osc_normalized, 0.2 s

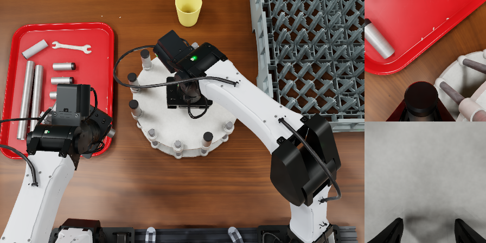R 330 22 119, 10 9 -99, 1 -100 -9, 47. L 260 227 134, 37 -6 -93, 77 -53 35, 22. Camera 27 36 915, 30 -1 -95, -1 -100 0

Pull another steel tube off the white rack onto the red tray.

[0.000, 0.000, 0.000, 0.000, 0.000, 0.000, -0.04, 0.060, 0.111, -0.090, -0.098, 0.159, 0.148, 0.77]
